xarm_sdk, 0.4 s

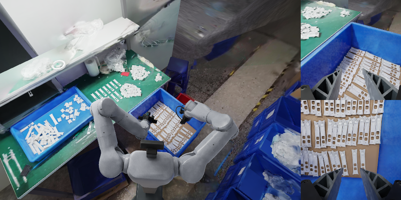R 428 -258 294, 4 4 -100, 76 -65 0, 27. L 423 28 389, 80 -16 -58, -20 -98 0, 33. Camera -178 4 1506, 56 2 -83, 6 -100 1
right.set_servo_cartesian([428.0, -258.2, 293.6, 179.8, -3.0, 49.5])
right.set_gripper_position(289)
left.set_servo_cartesian([423.4, 27.9, 389.4, -179.9, -54.7, -11.3])
left.set_gripper_position(358)

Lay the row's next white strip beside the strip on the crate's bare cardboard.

right.set_servo_cartesian([430.8, -253.4, 326.6, 179.9, -4.8, 48.5])
right.set_gripper_position(293)
left.set_servo_cartesian([423.3, 27.9, 389.4, -180.0, -54.8, -11.2])
left.set_gripper_position(365)
